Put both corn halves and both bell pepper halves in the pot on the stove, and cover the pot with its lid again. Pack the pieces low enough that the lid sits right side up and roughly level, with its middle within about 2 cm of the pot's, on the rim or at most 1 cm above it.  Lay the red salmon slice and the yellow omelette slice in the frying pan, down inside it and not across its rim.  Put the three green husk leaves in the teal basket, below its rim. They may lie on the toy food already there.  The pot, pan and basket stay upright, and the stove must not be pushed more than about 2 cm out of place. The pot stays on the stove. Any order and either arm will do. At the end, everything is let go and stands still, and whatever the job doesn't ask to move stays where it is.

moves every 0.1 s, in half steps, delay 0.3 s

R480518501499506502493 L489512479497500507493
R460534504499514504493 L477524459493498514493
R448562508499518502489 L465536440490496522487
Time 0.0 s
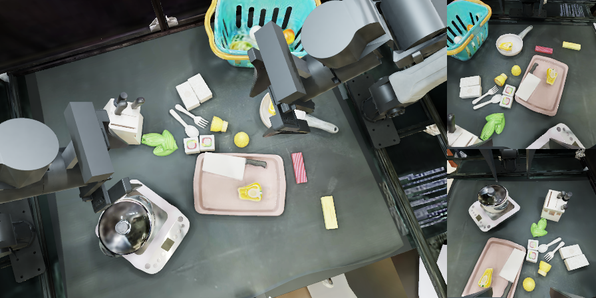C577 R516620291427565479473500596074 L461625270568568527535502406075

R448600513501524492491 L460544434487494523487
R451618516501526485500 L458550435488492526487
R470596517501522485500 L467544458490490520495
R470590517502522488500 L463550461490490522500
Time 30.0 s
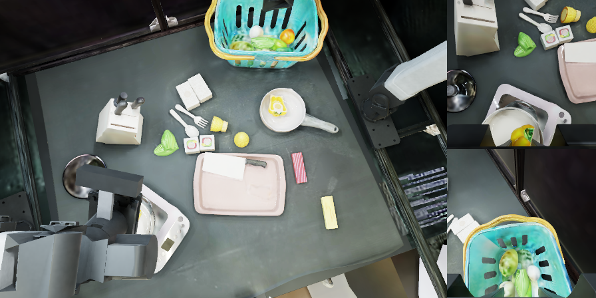C577 R524637363436576514522500598044 L453649247505588547598504481020

L462508492500478494490
L466506494500482494490
L466506494500484496490
L464506493500486496490
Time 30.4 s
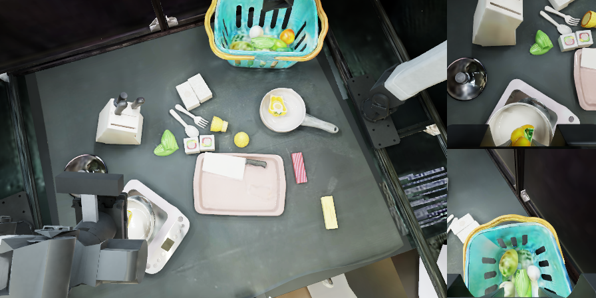C577 R524637363436576514522500598044 L448650247500588548600502495020

L469506493500486496490
L469506493499488497490
L470508493499488497490
L472506494499492497490
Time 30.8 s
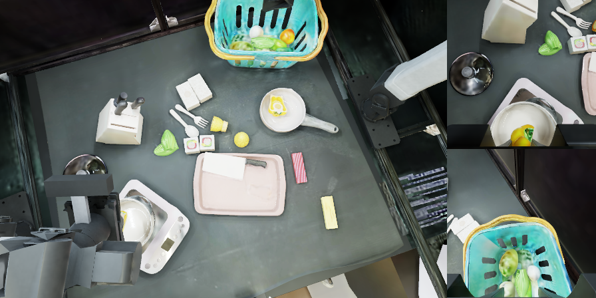C577 R524637363436576514522500598044 L446651246498588548600501502020

L477504494
L481502495
L481502495
L481502495
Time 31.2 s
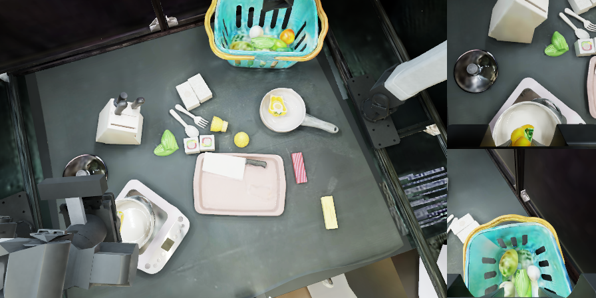C577 R524637363436576514522500598044 L444652246496587548600501506020

L485500494
L491502495
L495502496
hold
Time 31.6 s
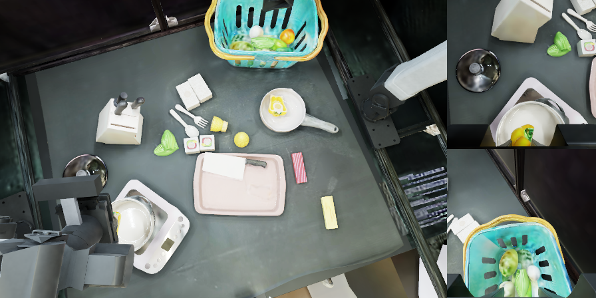C577 R524637363436576514522500598044 L442652246496587548600500507020

hold
hold
R484496479502506501519 L500512500
R469492458502512501519 L500522500
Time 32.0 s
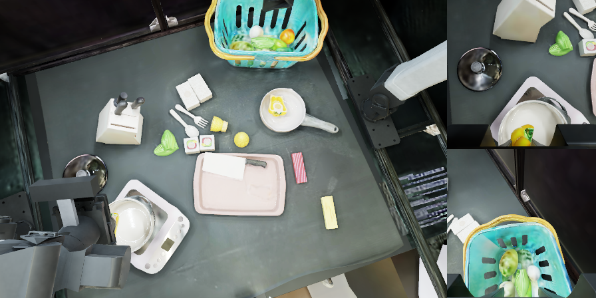C577 R524637363436576514522500598044 L442652245496588548600500508020

R454492440503518503507 L499530502
R449492432502524505500 L504530501
R454492434502530505500 L504530501
R479498458502526501500 L504520501
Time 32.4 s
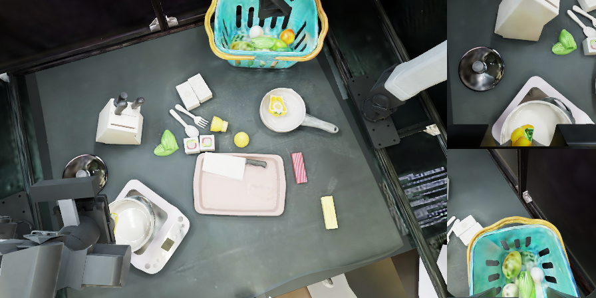C577 R521636360437576515522500597064 L441654245495588548600501508020

R478500462503528503500 L504518500
R469502457505528504500 L506520500
R458506440504530506500 L506524500
R471510453501526503500 L504520501
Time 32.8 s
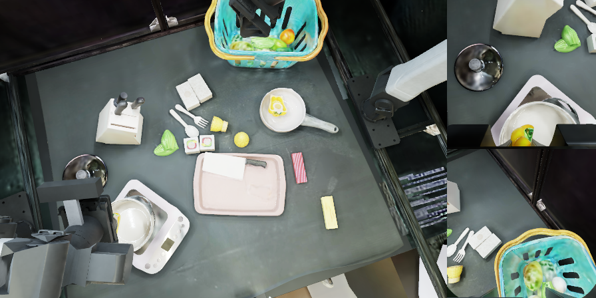C577 R513635349436575520529499596062 L440658245496588548600501508020

R468516460501528503500 L504520501
R460516458503530503500 L506522502
R449514443504530506500 L504526501
R458506457504524508500 L504522501
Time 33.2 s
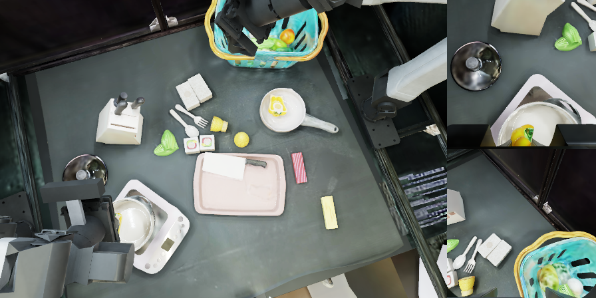C577 R507636339437573526537499593062 L440660245497588548600500508020

R457504461505526510500 L502522501
R453504459504528512500 L504522501
R444512443504528512500 L504524501
R458510457505524510500 L504522501
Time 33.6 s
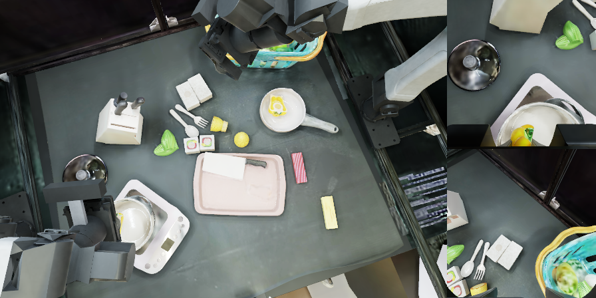C577 R501640330441574533546497589062 L441662245497588547600499508020

R458514459505526510500 L504520501
R455514455504526512500 L502520501
R449520443504526512500 L502520501
R464518454503522510500 L502518501
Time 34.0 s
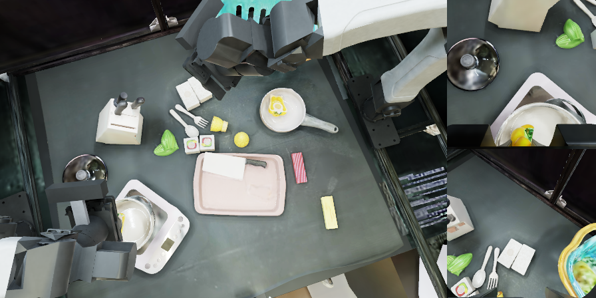C577 R494644322443572539554497584062 L441664245497588547600499508020

R465522457505524508500 L504516501
R461524456505526510500 L504514501
R451532441505526510500 L504516501
R466526453503520510500 L502512501
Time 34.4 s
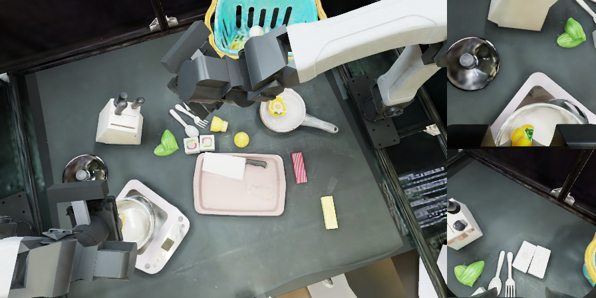C577 R487648314445570546562497579062 L441665245497588547600499508020

R465528455503522510500 L501506503
R461528456505524510500
R452534446503524514500
R460542442504522512500
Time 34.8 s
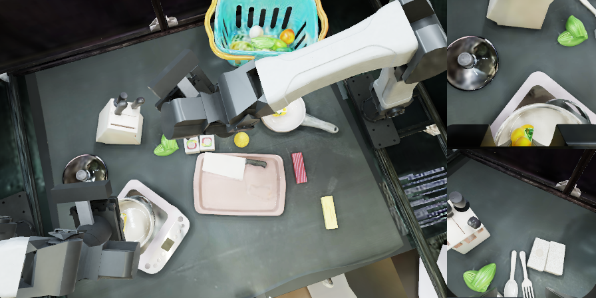C577 R481654306449569552569496572062 L441666245496588548600500508020

R469538452505520510500
R470526461504518512500
R473518469503516514500
R482508479502510511500
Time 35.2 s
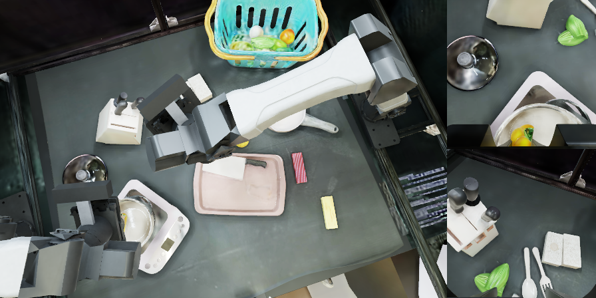C577 R475661299454567558576496565062 L441667245496588548600500508020

R486508480503508510500
R491510479502506505500
R489514477502506505500
R491518478503506503500
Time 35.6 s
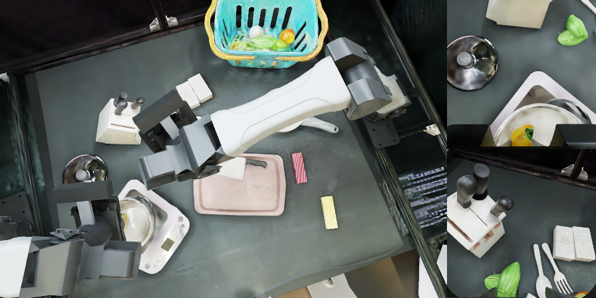C577 R472664295455565562580498560062 L441667245496588548600501508020

R491516478503504503500
R489514477505504504500
R491514478505504504500
R492510480504502506500
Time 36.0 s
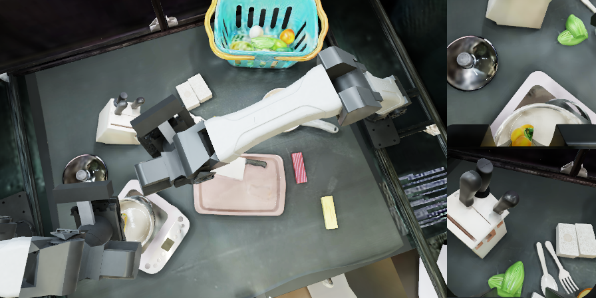C577 R470666293457564563582499557062 L441667245496588548600501507020

R497508484
R500504489
R499504491
R500506489
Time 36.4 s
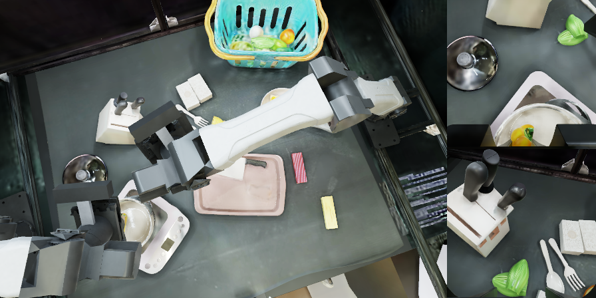C577 R469667292458564564583499556062 L441667245496588548600501507020

R500506489
R500506489
R500508494
R501508498
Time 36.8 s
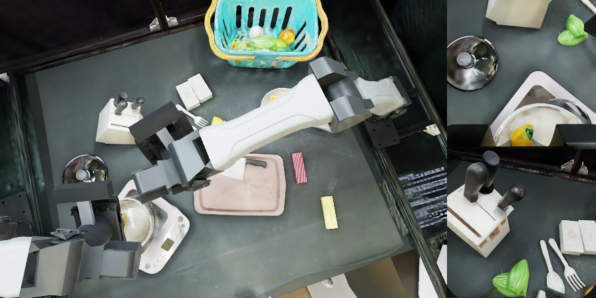C577 R469667291457563565583500555062 L441667245496588548600501507019

R501506503
hold
hold
R503502503
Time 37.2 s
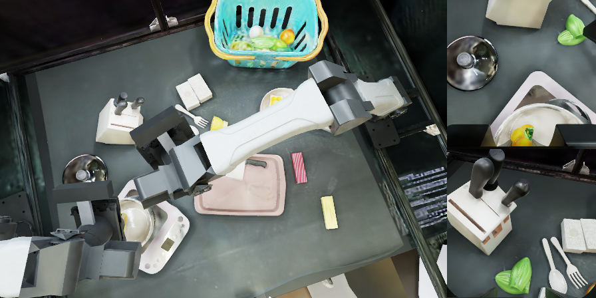C577 R469667290456562565583500556062 L441667245496588548600501507019

R501502503
R501502503
R501502503
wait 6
L500500500500500500514
L500500500500500500512
R493514514 L500500500500500500509
R485526529499500497500
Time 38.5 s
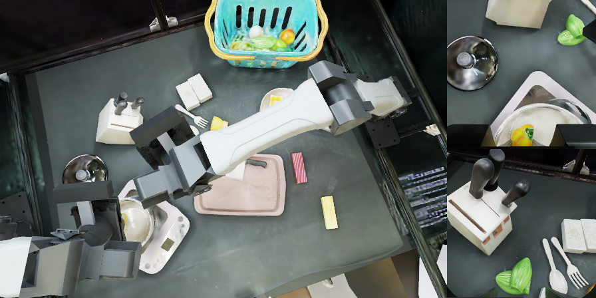C577 R469667290456562565583500556062 L441667245496588548600501507020

R483534534
R486538544500498494500
R489536536500496494500 L500472500
R493534525499496491500 L500444500
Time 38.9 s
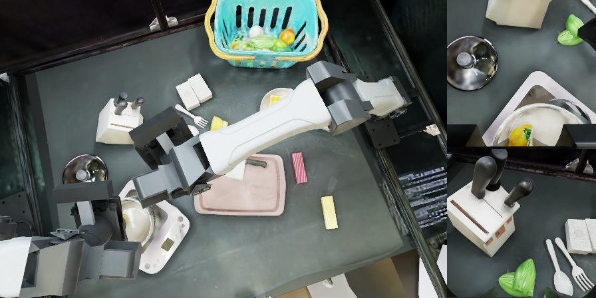C577 R467669291455561565583502556062 L441667245496588548600501507030

R496530516498496493500 L504422500
R494530511498496495500 L513422499501500492500
R497522509498496495500 L511438500500500489500
R500520511498496495500 L507446498500500489500
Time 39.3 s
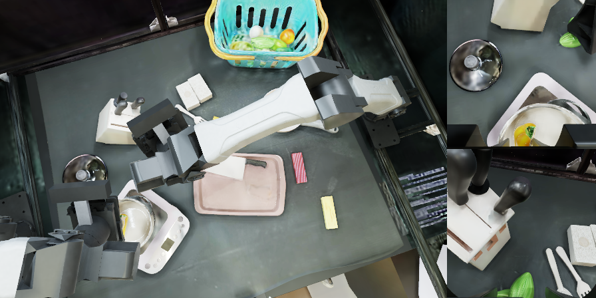C577 R464674296456561566583501555062 L440663245493588548600504507030

R501520509 L503450499498500493500
R502518507 L504450500498500493500
R500512506 L504454500499500491500
R498512506 L503460499499500491500
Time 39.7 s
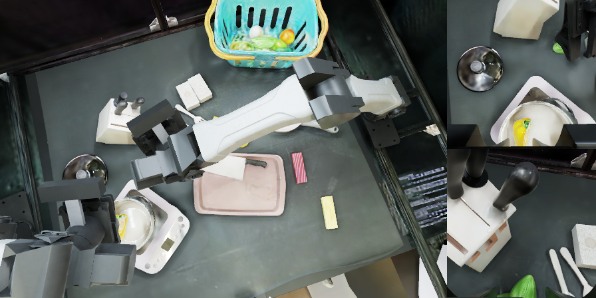C577 R463677297455561565583501556062 L441655245494587548600503507030

R500514506 L501464498500500494500
R499516508 L501464498500500494500
R502518507 L502464501498500493500
R502516507 L503472499498500493500
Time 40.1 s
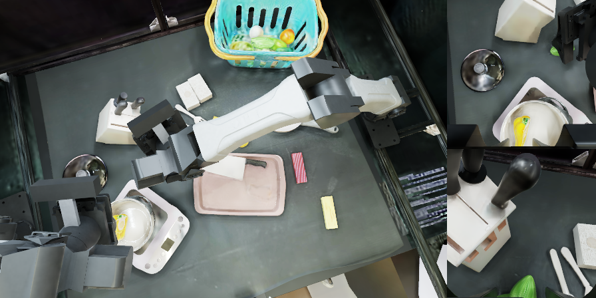C577 R463678298455561565582501557062 L441651245494587548600503507030

R502514507 L501474498498500493500
R500514506 L498476499
R500512506 L498478499500500494500
R502512505 L499480497500500494500
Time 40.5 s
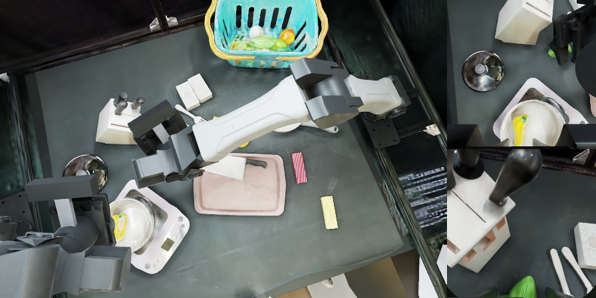C577 R463679298455561565582500557062 L442648245494587548600502507030

R502510505 L498482499500500494500
R500508504 L498482499498500493500
R500506504 L498482499498500493500
R500506504 L501484498
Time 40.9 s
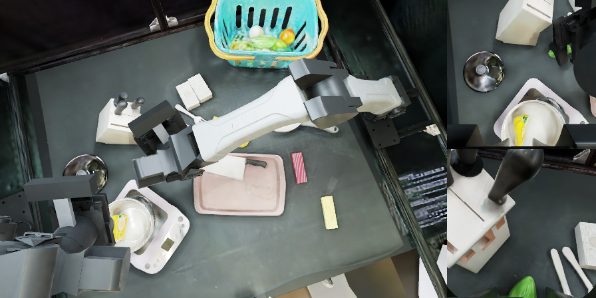C577 R463680298455562565582500557062 L441647245494587548600503507030

R500506504 L501490498
R501504503
hold
hold
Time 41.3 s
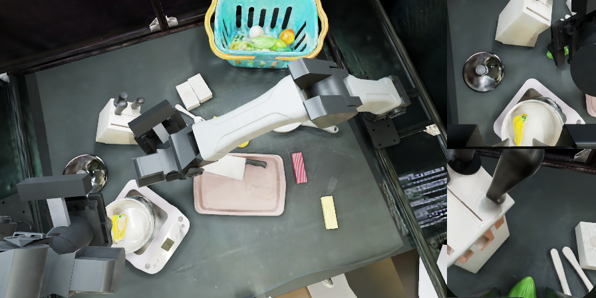C577 R463680298455562564582500557062 L441645245496587548600500507030

hold
R500500500500500500493 L498500499499500502530
R500500500500500500493 L498500499499500502530
R500500500500500500487 L501500498500500500516
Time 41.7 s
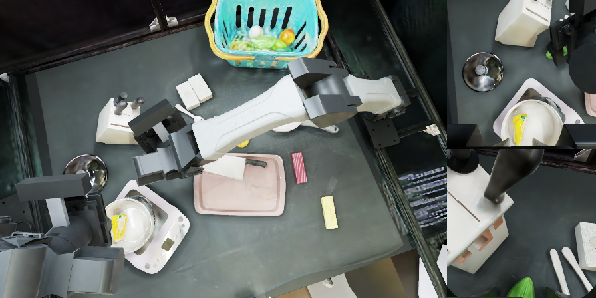C577 R463681299456563564582500557062 L442645245497588548600500507030

R502500501500502500487
R502500501500502500487
R500500500500502500487
R500500500500502500487
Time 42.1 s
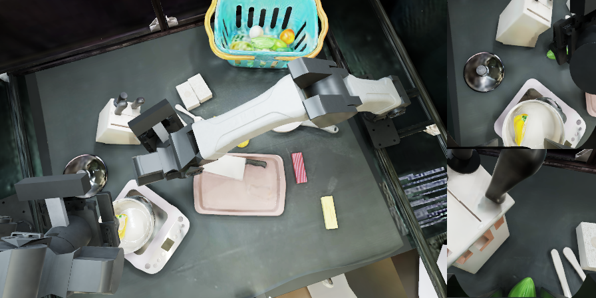C577 R463681299455563564582500557049 L441645245496587548600500507060

R500500500500500500487
R497500497499500502488
R495500496499500502489
R496500499499500502496
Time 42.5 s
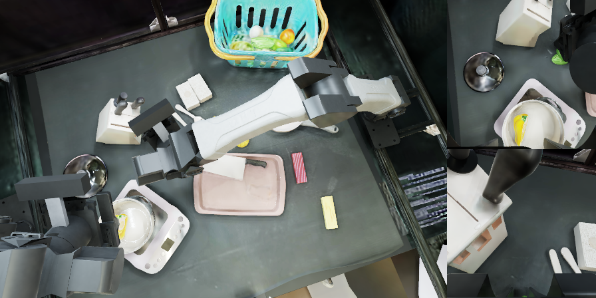C577 R464681299456563564582499557020 L441645245496588548600500507060

R496500499499500502495
hold
hold
R498478499
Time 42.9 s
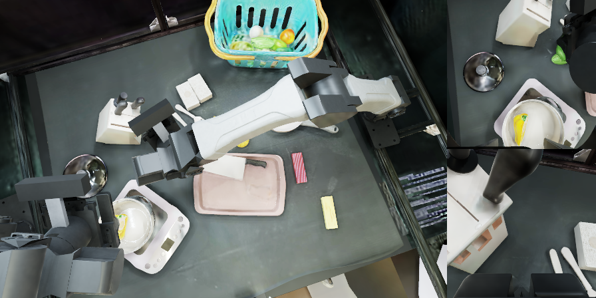C577 R463681299456563564582499557000 L441645245497588548600500507060

R498456499
R504432484496500499500
R504410467491500501500
R501420451485502505500
R504442444483502506500
R508464439483502506500
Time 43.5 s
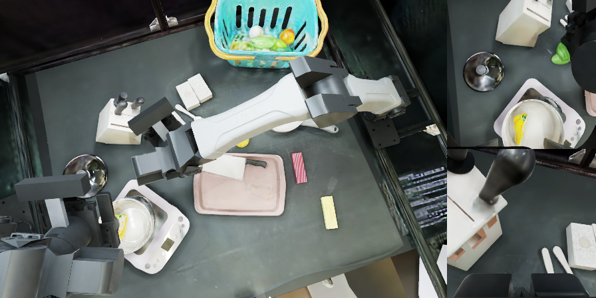C577 R466678299460565565582493557000 L441645245497588548600500507060

R505476446485500505500
R504480455488500504500
R503482463490500503500
R504482465490500503500
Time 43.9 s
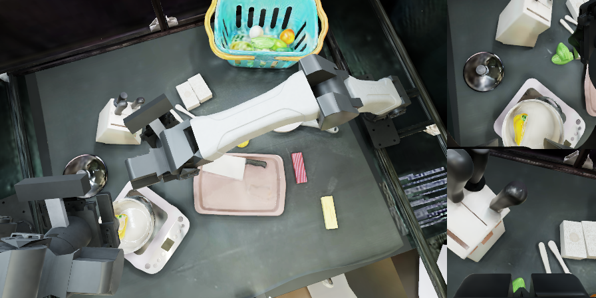C577 R468671295462569562583496556000 L441645245497588548600500507060

R503480463490500503500
R502480465492500504500
R501480464492498505500
R504480465492498504500
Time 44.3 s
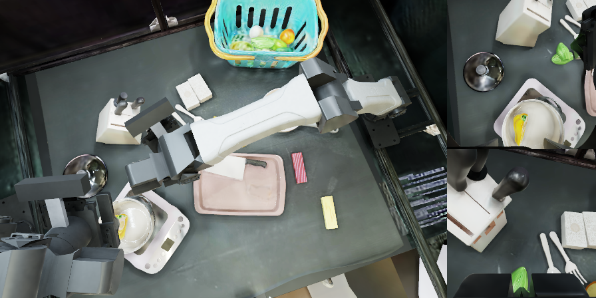C577 R469671291464572559583496555000 L441645245497588548600500507060

R504480472494498504500
R501478475496500505500
R498478478496500505500
R497478480498498506500
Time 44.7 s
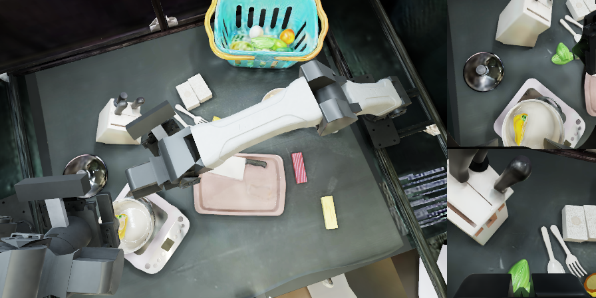C577 R470671289465574557584497555000 L441645245497588548600500507060

R496480482498498506500
R498482482498498506500
R497482484498498506500
R497484490
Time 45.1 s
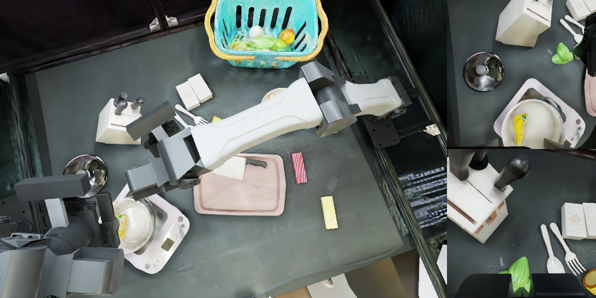C577 R471670288466575557584497554000 L441645245497588548600500507060

R495484496
R496484500
R497488501
R499492502
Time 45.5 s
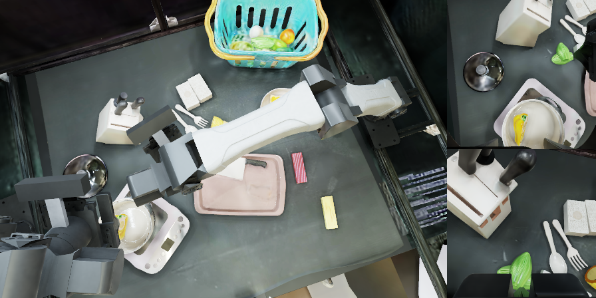C577 R471670286464574556583498555000 L441645245497588548600500507060

R501492503
R501492503
R501492503
R501492503
R501492503
R501492503
R501492503
R501494503
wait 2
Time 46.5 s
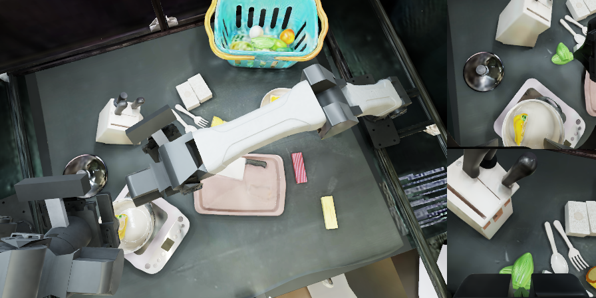C577 R470669286463574556583499555000 L441645245497588548600500507060

R501506503
R501506503
R501506503
R501506503
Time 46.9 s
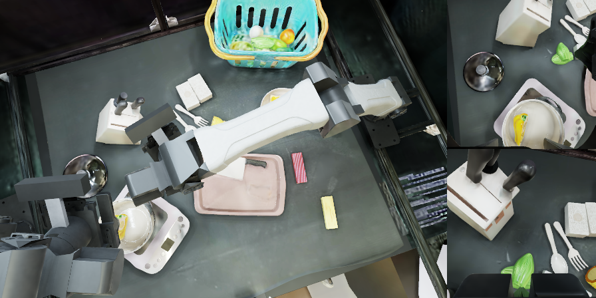C577 R470667286463574556583500555000 L441645245497588548600500507060

R502506501501500498540
R502506501501500498540
R502506501501500498539
R502506501501500498517
R502506501
R502506501
R502504501
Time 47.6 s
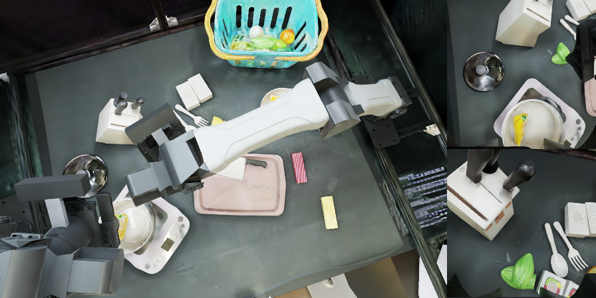C577 R470667286463574556583500555048 L441645245497588548600500507060

R502504501
R500504500
R500504500
R500504500
R498504499
R498504499
R498504499
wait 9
R495506507496506500500
R493508512491512501500
R490512515480522501500
R485514522473530503500
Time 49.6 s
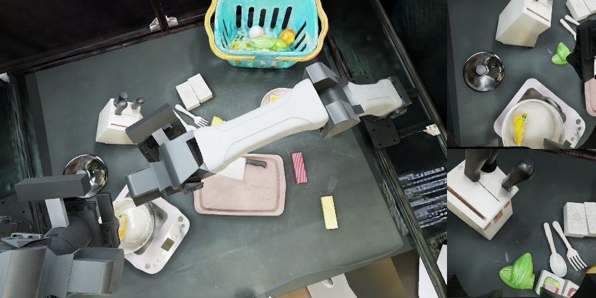C577 R471668286463574556583499555048 L441645245497588548600500507060

R483514523471534504500
R484516520469532503500
R488514508473526505500
R491512501477522504500
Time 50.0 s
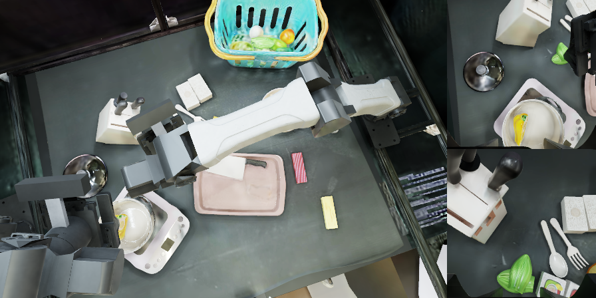C577 R470670287468578554587501549048 L441645245497588548600500507060

R494510500482516504500
R494514500484514503500
R493520506489510500500
R495526509494506500500
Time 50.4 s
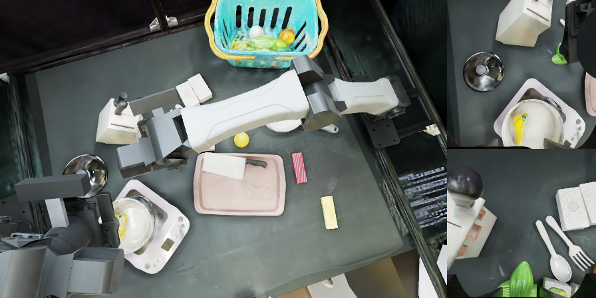C577 R468673291475584549593508535048 L441645245497588548600500507060

R495524509
R502524507
R505528508
R507530509
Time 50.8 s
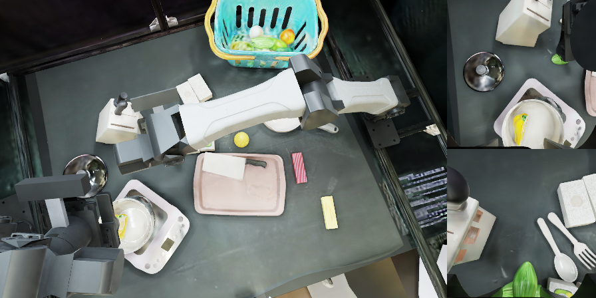C577 R467674291475585546594510532048 L441645245497588548600500507060

R507530509
R507528511
R507526509
R509524510
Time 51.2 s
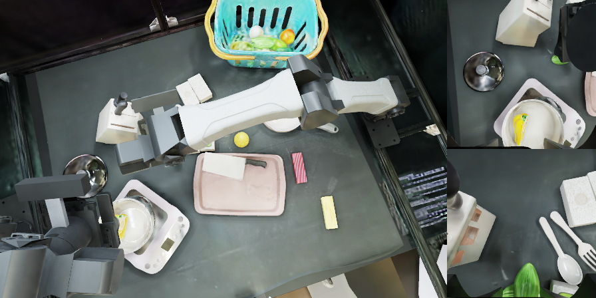C577 R466677291475585546594511531048 L441645245497588548600500507060

R505518508
R507514509
R507514509
R507514509
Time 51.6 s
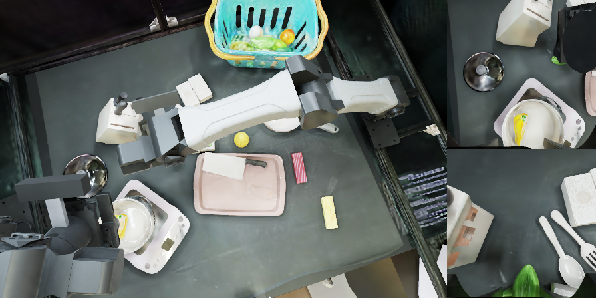C577 R466679291475585546594511531048 L441645245497588548600500507060

R505514508
R504508506
R503504503
R504504501
R503504499
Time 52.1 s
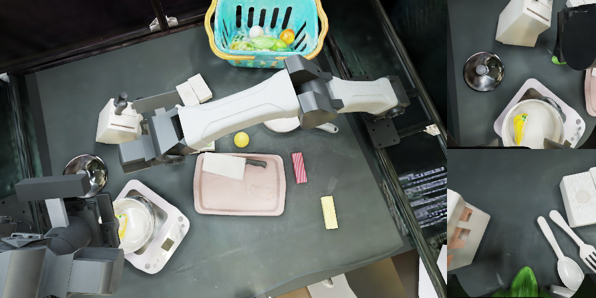C577 R467680292476586546595510531048 L441645245497588548600500507060

R504502500
R504502500
hold
R504502500501500498493
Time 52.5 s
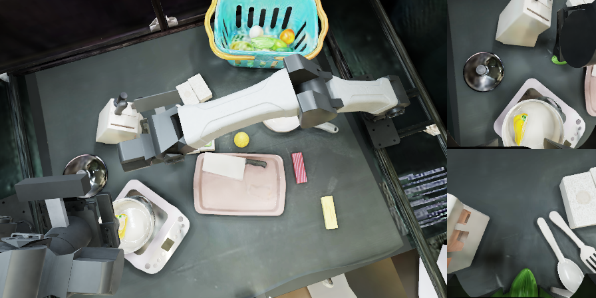C577 R466680292476586546595510530048 L441645245497588548600500507060

R504502500501500498493
R501500498500500500487
R495498496499500502487
R495498496499500502487
R495498496499500504487
R494498498499500504487
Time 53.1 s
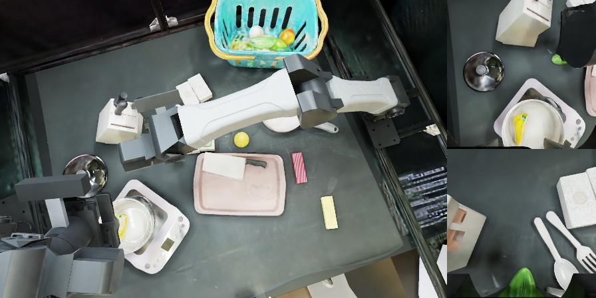C577 R468680292477586546595509531035 L441645245497588548600500507060

R497500497499500502493
R497500497499500502493
R497500497499500502493
R495488496499500504490
